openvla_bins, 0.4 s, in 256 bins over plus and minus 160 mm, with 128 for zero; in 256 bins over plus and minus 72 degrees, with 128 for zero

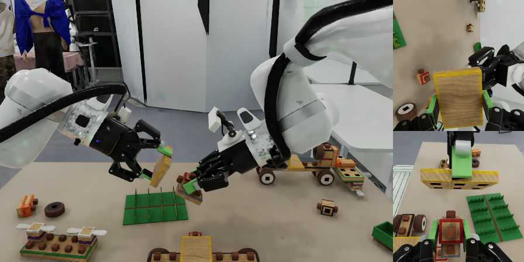R -17 118 695, -86 47 18, 0 -36 93, 32. L -79 79 692, 85 49 20, 53 -80 -27, 64. Camera 528, 0 -93 -36

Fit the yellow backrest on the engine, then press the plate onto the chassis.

127 128 128 128 128 129 1 142 131 125 130 129 126 73
